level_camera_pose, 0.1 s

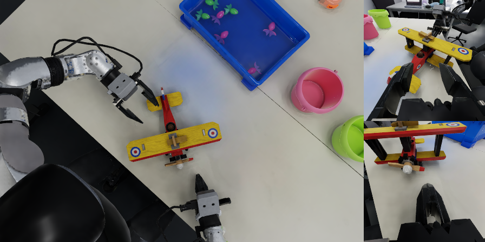R 47 866 -38, -22 43 88, 97 2 23, 0. L -82 809 126, 70 34 -63, -67 -1 -74, 49. Camera 905, 0 99 13, 100 0 0
R512717241478543588597502523000 L480702281570534437433499426049

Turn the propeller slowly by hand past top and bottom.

R508719241478539589597503523000 L480702281570534437433499426050
